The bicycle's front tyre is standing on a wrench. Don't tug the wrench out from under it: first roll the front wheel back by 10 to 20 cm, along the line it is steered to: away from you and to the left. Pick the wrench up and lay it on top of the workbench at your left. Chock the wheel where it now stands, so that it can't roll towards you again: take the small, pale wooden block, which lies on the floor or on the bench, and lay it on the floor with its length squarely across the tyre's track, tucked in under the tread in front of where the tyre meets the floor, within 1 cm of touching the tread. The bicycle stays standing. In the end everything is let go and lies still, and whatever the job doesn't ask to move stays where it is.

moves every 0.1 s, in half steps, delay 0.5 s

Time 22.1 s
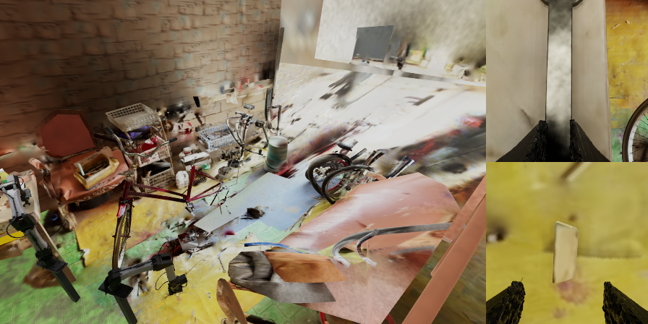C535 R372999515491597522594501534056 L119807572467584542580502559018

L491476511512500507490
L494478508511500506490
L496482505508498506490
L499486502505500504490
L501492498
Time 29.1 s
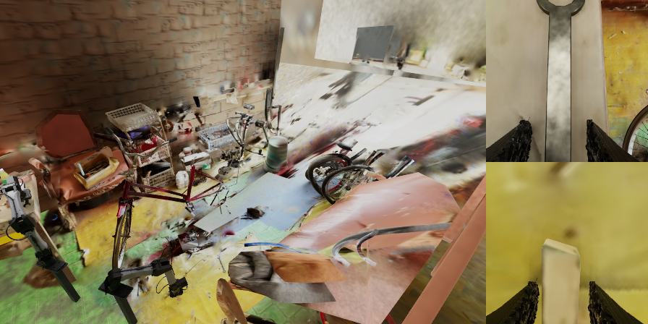C535 R371999517493597524595500531033 L119807573465581547581500559039

R500500497500500500492
R500500497500500500495
R501500498500500500495
R500500497500500500506
hold
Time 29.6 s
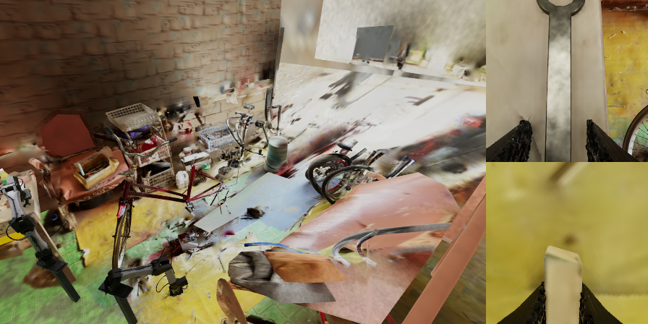C535 R371999518492597523595501530021 L119807573465581547581500559039

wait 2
R513476506502500494500 L509480492503502503500
R526452516507500488500 L520458485508504506500
R525420523510500482500 L559444497514518509500
R543392546516500474500 L596440512515534510500
R530394561521496471500 L638456528514550509500
R504410568523492469500 L658460535515558507500
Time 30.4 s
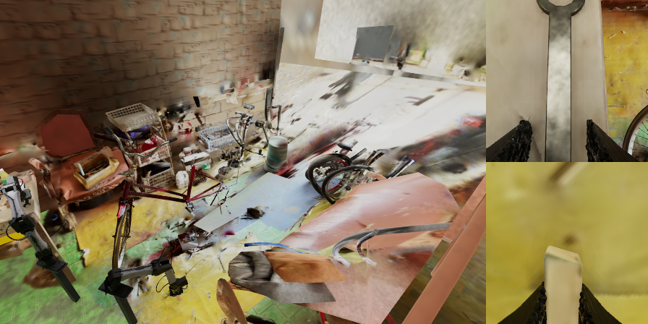C535 R371999518492597523595500530021 L119807573465581547581500559039

R458436557520490475500 L664462540519564508500
R423456540517492483500 L662468549521564507500
R411464533517494486500 L658494550519564505500
R420462540520496485500 L657512552517566504500
R426462548521498484500 L641548533512560505500
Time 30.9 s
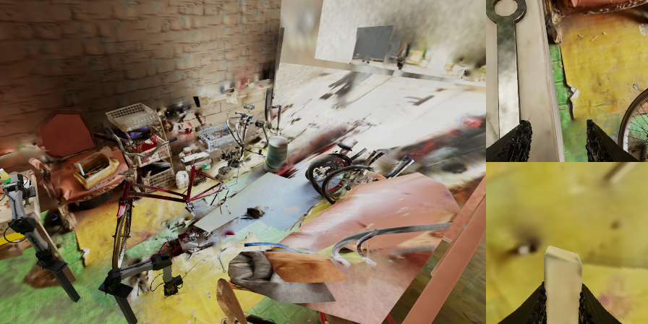C535 R362999516493597522595500532021 L137800577475577559592500539039

R424466551523500485500 L628564520512556505500
R410472543520504488500 L611586506510550503500
R398478530519506492500 L600590502512546502500
R384488508513508497500 L591596503512544502500
R376494491507510501500 L589598506513544500500
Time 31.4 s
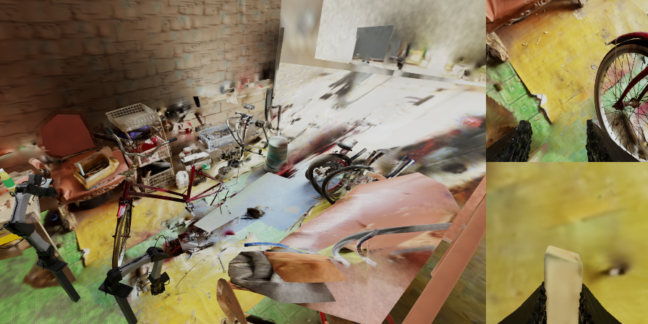C535 R334999513489598519591502540021 L170805584503576565600500495039

R378498482504510501500 L583602506513544500500
R380500482504510501500 L580606504514544499500
R384502477504508498500 L576606503517542498500
R386504471503504497500 L571606502520542498500
R389506471501500496500 L564606504523540498500
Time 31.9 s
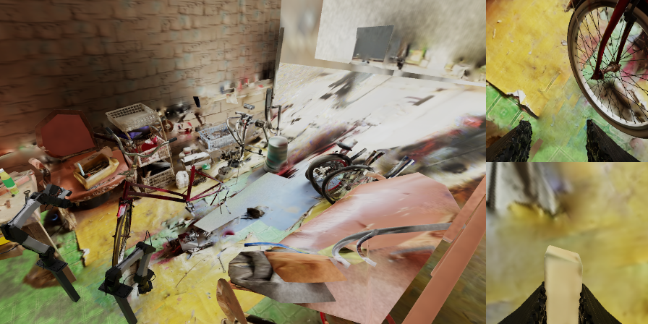C535 R308999511489598519588501547021 L188833579518582553594501466039

R394508475504498495500 L560606506523540498500
R381510490508490499500 L556604507524538496500
R369510495510482503500 L555604512527536496500
R390522505511486506500 L555612515527536496500
R411532517509492508500 L555614515528538495500
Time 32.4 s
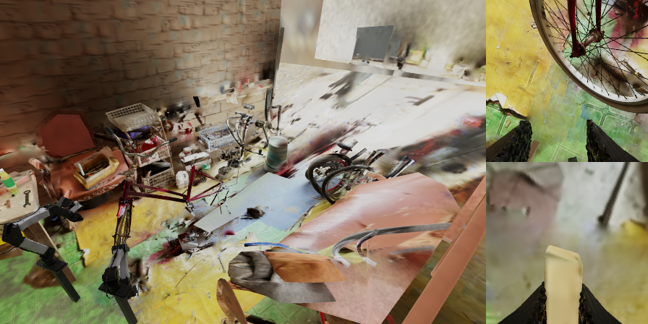C535 R282999501489599511581502559021 L199865574527586543583502444039

R446540525509502508500 L559612513529540493500
R482548516506506502500 L562610513530540491500
R508544499503506497500 L561612501526542493500
R511536496 L559616492524544494500
R500522503 L557614482519546492500
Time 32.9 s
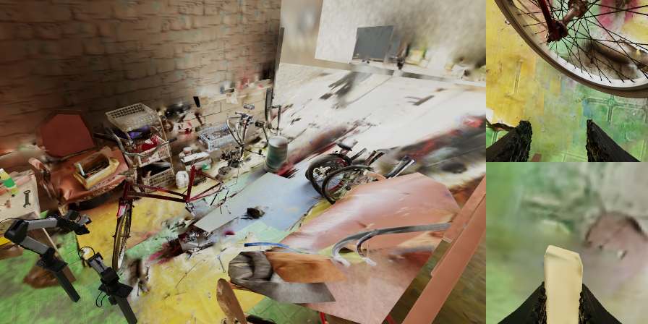C535 R258999497484598513569502572021 L204894569533587538570505429039

R491514508 L554614475518550491500
R490510510 L552618462515552491505
R491510508 L551624454509556492505
R494506508 L554630451508560491500
R494502508 L555632449507562488500
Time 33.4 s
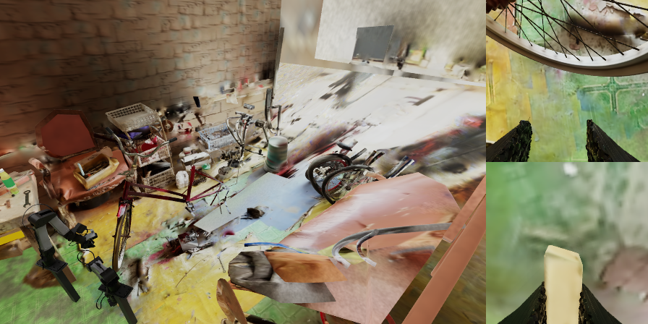C535 R257999498484598514571501570021 L208926561536589526551504414039

R494500508 L550634440505562488500
R494500508 L543636432500560490500
R495500506 L540618439500552490505
R495500506 L536604450502544491505
R496500505 L529570465502532491500
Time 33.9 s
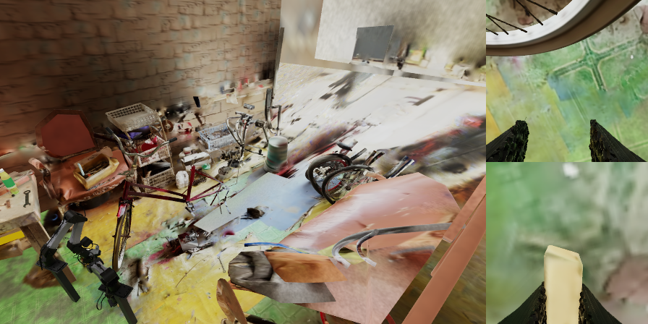C535 R256999498484598515571501570021 L212958547539592508522500402044

R496500505 L523546472501524493500
R497500503 L512520479499514494500
L507510482498510496500
L502504481498508496500
L502504481497508497500
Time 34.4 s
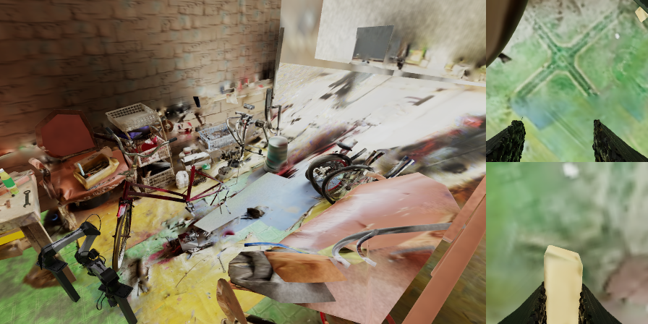C535 R256999498484598515571501570021 L218983537542591496492499400048

L502504481497508497500
L502504481497508497500
L501504483497506497500
L500502490
hold
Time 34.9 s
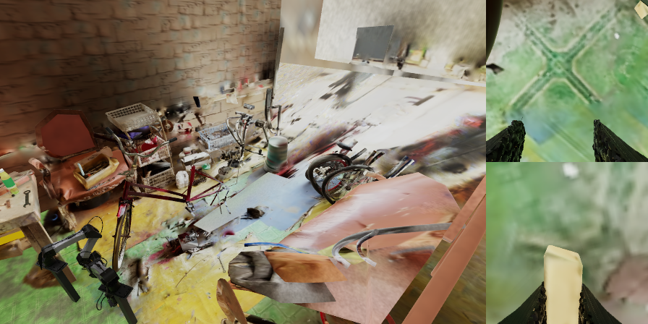C535 R257999498485598515571500570021 L219985537543590496489501401048

hold
hold
hold
hold
R500500500502500501525
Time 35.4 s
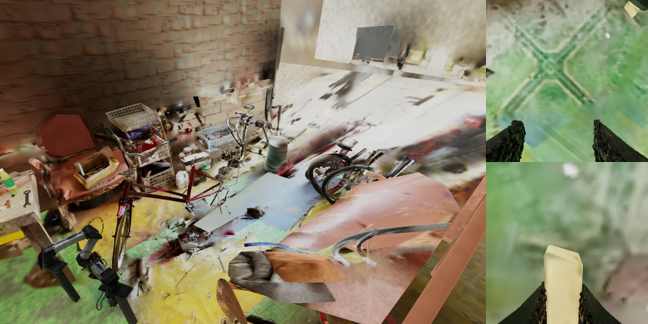C535 R256999498485598515571500570021 L219986534544590493486499401048

R500500500500500500525
R491494505502500504515
R480490512505500509500
R472462515509494515500
R463436519513488519500
R463396526519474524500
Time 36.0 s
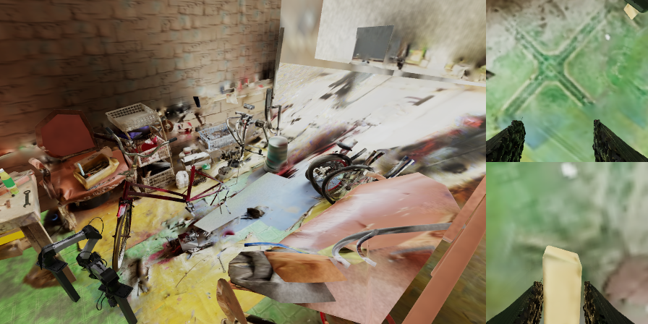C535 R257999499485598516572499570045 L219986534544589493486499401048

R443366547527462533500
R459358581531464541500 L501498498
R488366602533472545500 L501498496497498500500
R527380605531482544500 L513506477494508498500
R543388595528484541500 L524516458491516498500
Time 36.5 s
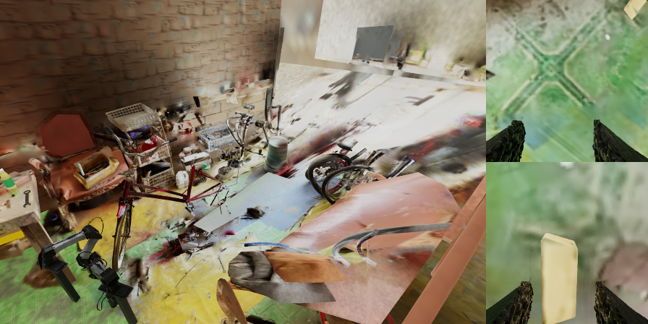C535 R260999496485597517570499572045 L219986534544589493486499401048

R539386597528486544500 L544534425488534495500
R532382609533488548500 L548546397486546499500
R538376630541492547500 L552558384483554499500
R547376635545496543500 L552562384482554500500
R549386626543498533500 L548566397482550500500
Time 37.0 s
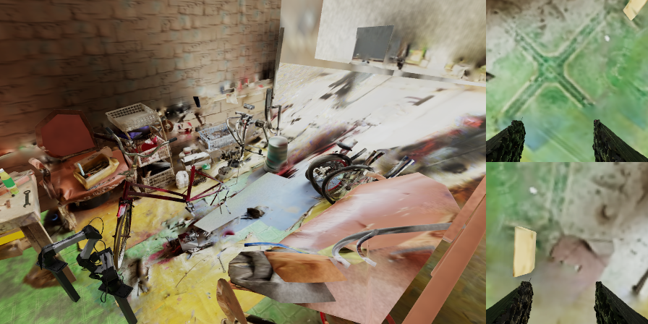C535 R272994506471592525569502572045 L222986533546588492482500402048

R549398608538498526500 L544566406484548500500
R530420574529494519500 L541564422487540500500
R518438551521492512500 L541562435490534497500
R500454531515488510500 L539550449493528496500
R494462523511488509500 L538532467494520498500
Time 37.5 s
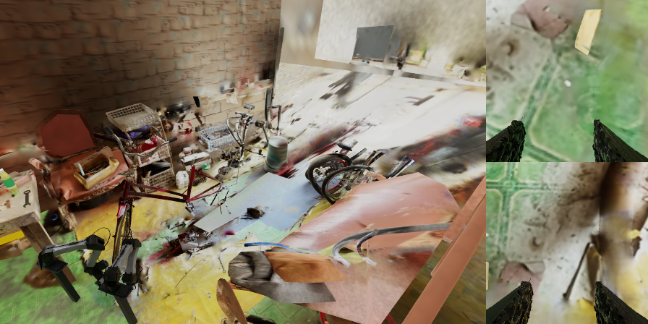C535 R288976530459578547578503562045 L239997515547584472448500415048

R492466519511488509500 L521514481496512502500
R493466521512490507500 L512506492497506503500
R494466523512492507500 L503502497
R494466523513492506500
R493470521511492506500
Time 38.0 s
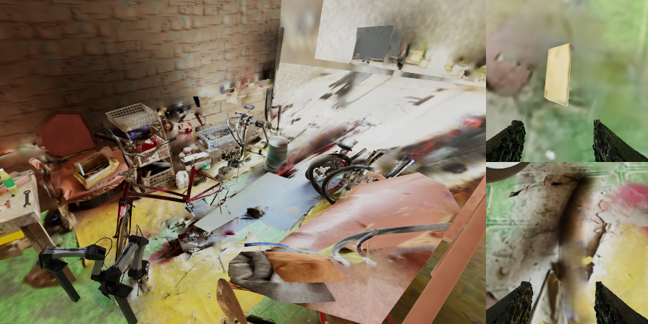C535 R294970537457572554579501561045 L248999505545580459431502428048

R494478511507494504500
R494490501502496504500
R495498493
R498500493
R501502496
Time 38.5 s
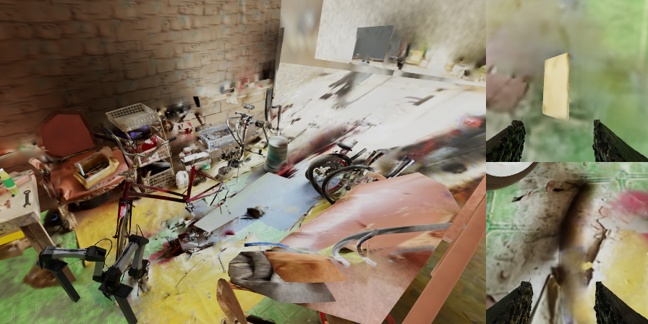C535 R294967540454569556578500563045 L250999504543580458429501429048

hold
hold
hold
hold
hold
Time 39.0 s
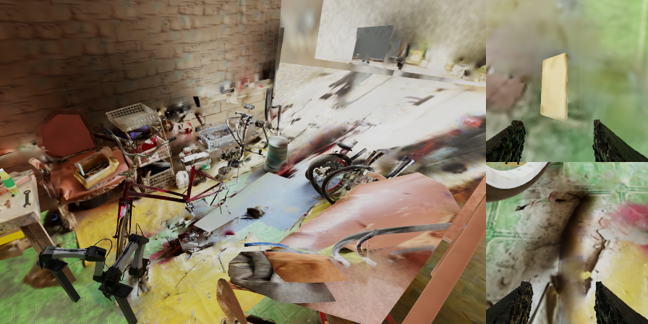C535 R293966540452568556576501564045 L249999503542580457429500430048

hold
L517506496
L530512491498498499500
L530512491
L513522487497496503495
L486534486495496509495
L479542485497496510495
L473542486497496510500
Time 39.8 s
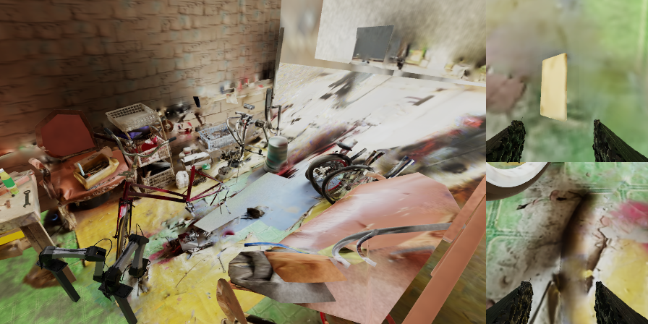C535 R293966540452568556577502564045 L252999504543580457429501430048

L472540484497496510500
L475536487497496510500
L476536488498496509500
L474538491500496510500
L468536492501494511495
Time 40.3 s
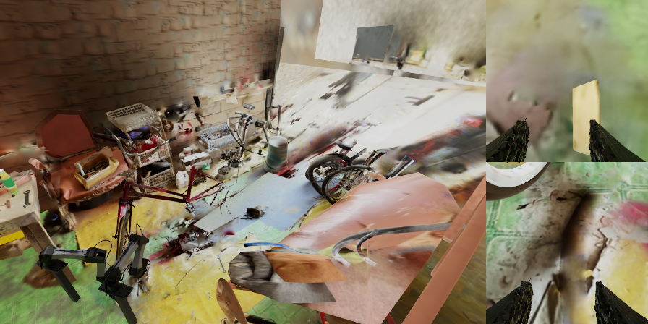C535 R293966540452568556577502564045 L258999503545578457428503430042

L463536495504494511495
L462536499505494512492
L462536499505494512492
L463536501507494514492
L466534503508494512492
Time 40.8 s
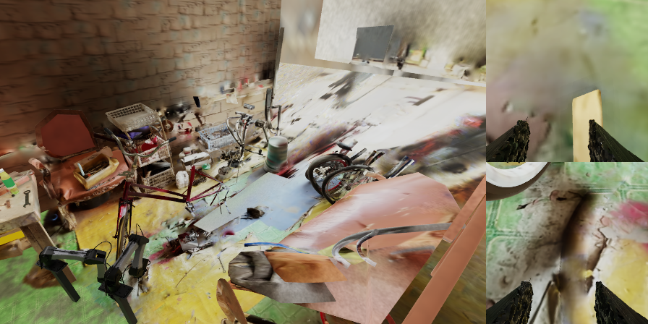C535 R293966540452568556577502564045 L260999502547576454428502431040

L468534504510494510492
L468534507510494510492
L468534510511492512492
L471532510511492512492
L473532511512492510492
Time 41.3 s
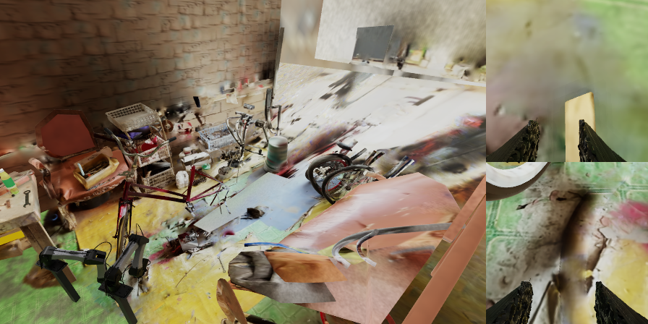C535 R293966540452568556577501564045 L259999500546575452428500431026

L473532514512492510494
L473532517512492510495
L473532517512492510495
L473534517512492510495
L467534514511492512500
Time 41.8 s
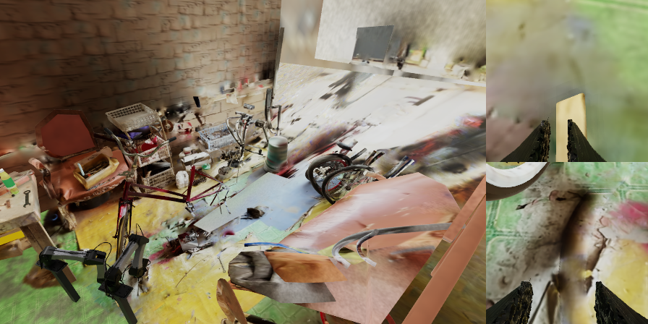C535 R293966540452568556577501564045 L259999499545574451427499432012

L467532514511492512500
L467532514511492512500
L466532513511492512506
L466532513511492512500
L466532513511492512500
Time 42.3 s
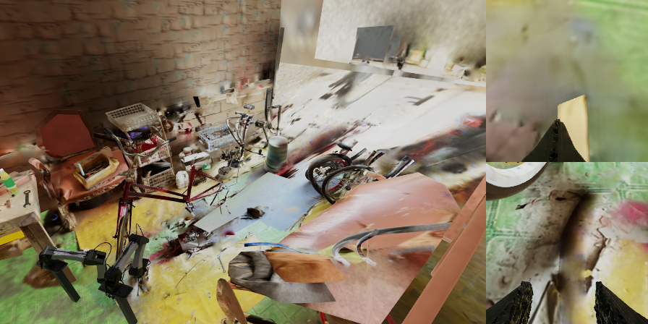C535 R293966540452568556577501564045 L260999499546574451427500432000

L466532513511492512500
L466532513511492512500
L466532513511492512500
L467532514511492512500
L466532513511492512500
L484510507505496507500
L503488500500500500500
L502482501502498501514
L502476501505496504509
L496480505508496506529
L502482507506496505523
L510482510506496502514
L520480511506496499500
L521478512505496497521
L521476512505496497521
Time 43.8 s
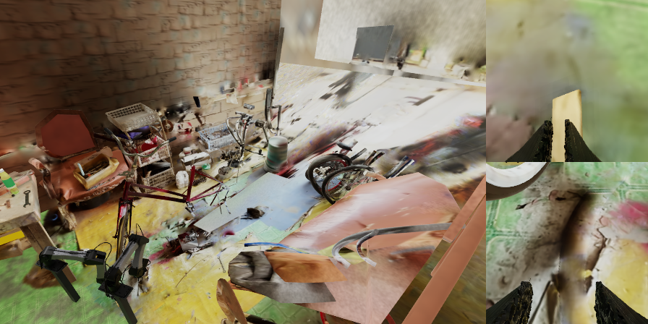C535 R293966540452568556577501564045 L256999499544576452427498431020

L521474512505496497512
L529472511505496494500
L539472512505498491500
L548470511503498490500
L549470510502498488500
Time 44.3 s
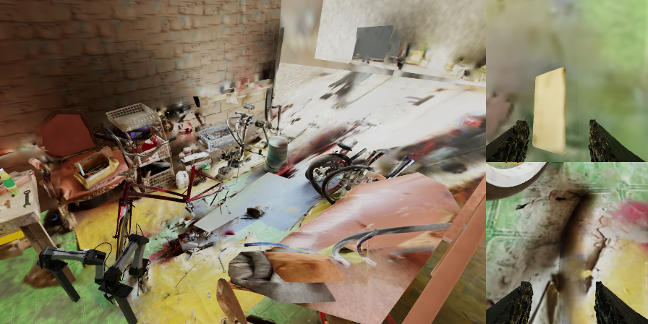C535 R293966540452568556577501564045 L251999499540580455429497430054

L549468510502498488500
L548468508502498488500
L543472507500498490500
L530482504501498493500
L510494500
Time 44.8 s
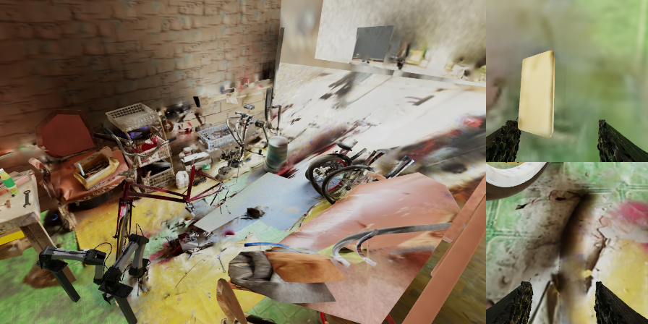C535 R293966540452568556577501564045 L249999500538582457429496430055

L494502498
L491504498
L491504498
L494504498
L496504499
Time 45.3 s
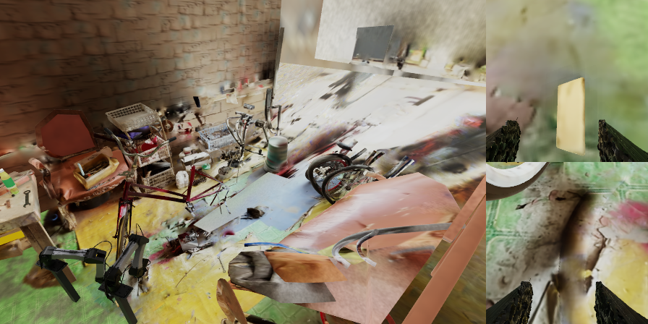C535 R293966540452568556577501564045 L256999501543580458430500429055

L496504499
L494504501
L493504499
L493504499
L494504501
L496502499
L494502501
L493504499
L496502499
L496502499
L496502499
L496502499
L496502499
L496502499
L494510498
L494518498498500499500
L490520497
L493522496
L501518498
L512516502
L512518502498500496495
L506520499498500499495
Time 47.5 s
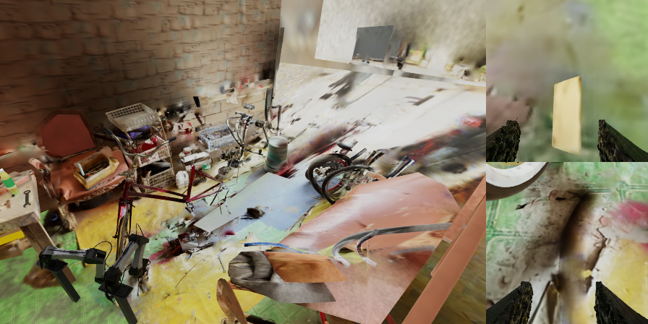C535 R293966540452568556577501564045 L254999501542580458430499429055

L500520497
L497514497499500502492
L497508497497500503495
L497506497497500503492
L498506499497500503492
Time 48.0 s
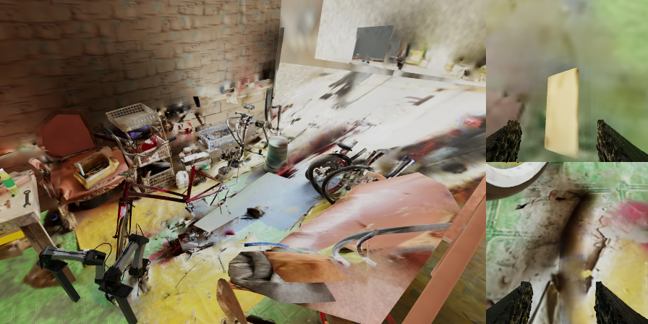C535 R293966540452568556577501564045 L254999501543580458430501429050

L498506499497500503492
L497504497497500503492
L494504498497500503492
L493502496499500502492
L497502497497500500492
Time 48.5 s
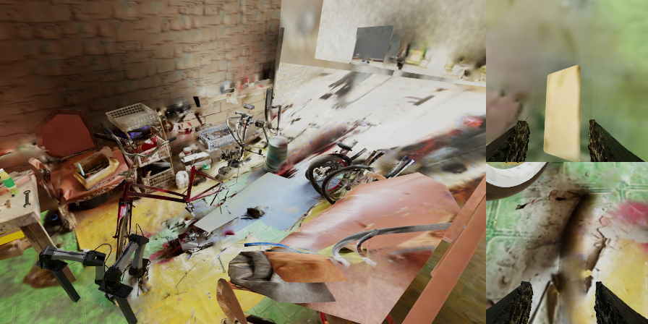C535 R293966540452568556577501564045 L254999501544580458430501429038

L500500497498500499492
L501498498498500499492
L503498500498500499492
L501498498498500499495
L503498500498500499495
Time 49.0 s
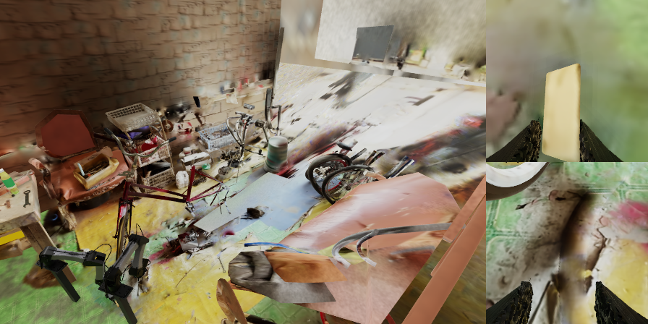C535 R293966540452568556577501564045 L254999501543580458430500429024

L501498498498500499506
hold
hold
hold
L513470516509490495500
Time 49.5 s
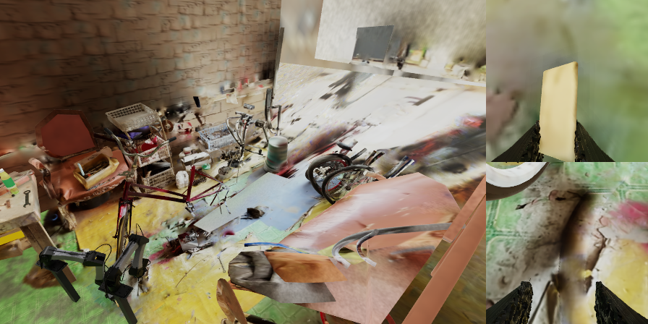C535 R293966540452568556577501564045 L254999501543580458430499428021

L524442530520482488500
L498420534522472489500
L492404538523468488500
L466412544519468492500
L435426547516470500500
L427454585512458502500
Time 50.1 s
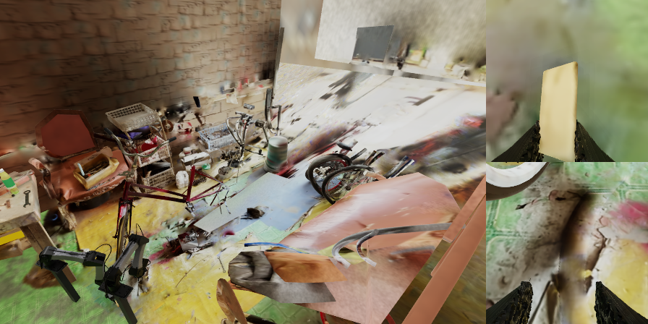C535 R293966540452568556577501564045 L250999500542581459432498427021

L430472626509444505500
L452486655506434499500
L448494654501434498500
L443504632495442496500
L440514611488450495500
